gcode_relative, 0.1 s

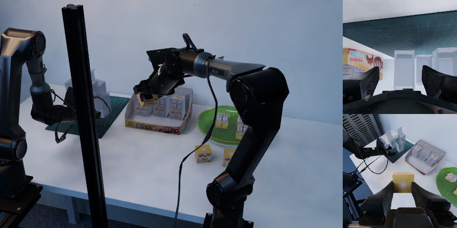R 237 -31 247, 44 51 -74, 71 -70 -7, 39. L 392 251 55, 87 -21 -45, 23 97 -1, 68. Camera -732 -358 803, 82 23 -52, 26 -96 0

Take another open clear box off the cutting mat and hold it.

T1 G91 G1 X0.0 Y0.0 Z0.0 A0.0 B0.0 C0.0 S28.9
T2 G91 G1 X0.3 Y0.3 Z-0.2 A0.0 B0.2 C0.0 S69.3
